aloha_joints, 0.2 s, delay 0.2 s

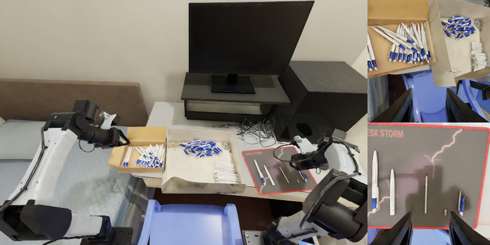R joints -38 88 69 -55 -14 -45, 282 -499 122, 35 2 -94, 16 -99 4, 45. L joints 3 80 91 -80 28 1, 285 266 269, 34 -45 -82, -15 -89 43, 39. Camera -105 -14 791, 70 4 -72, 3 -100 -3
[0.045, 1.392, 1.586, -1.396, 0.488, 0.021, 0.40, -0.657, 1.532, 1.198, -0.961, -0.237, -0.793, 0.45]

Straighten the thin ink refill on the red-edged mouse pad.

[0.045, 1.392, 1.586, -1.396, 0.488, 0.021, 0.40, -0.629, 1.551, 1.202, -1.047, -0.162, -0.726, 0.46]
